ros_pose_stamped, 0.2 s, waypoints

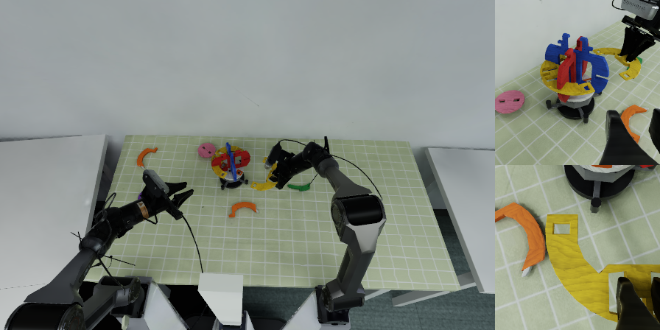R 395 -131 93, 18 46 -87, 93 -37 0, 17. L 265 146 212, 65 -68 -34, -73 -69 -1, 26. Camera -128 -32 944, 55 0 -83, 3 -100 2
right_pose: {position: {x: 0.3954, y: -0.1306, z: 0.0931}, orientation: {x: -0.801, y: -0.543, z: -0.208, w: 0.143}}
right_gripper: {position: 0.0171}
left_pose: {position: {x: 0.2647, y: 0.1462, z: 0.2124}, orientation: {x: 0.752, y: -0.326, z: 0.527, w: 0.223}}
left_gripper: {position: 0.0262}

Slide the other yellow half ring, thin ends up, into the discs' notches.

right_pose: {position: {x: 0.3784, y: -0.0840, z: 0.1220}, orientation: {x: -0.825, y: -0.502, z: -0.220, w: 0.139}}
right_gripper: {position: 0.0000}
left_pose: {position: {x: 0.2648, y: 0.1460, z: 0.2125}, orientation: {x: 0.752, y: -0.324, z: 0.528, w: 0.223}}
left_gripper: {position: 0.0252}
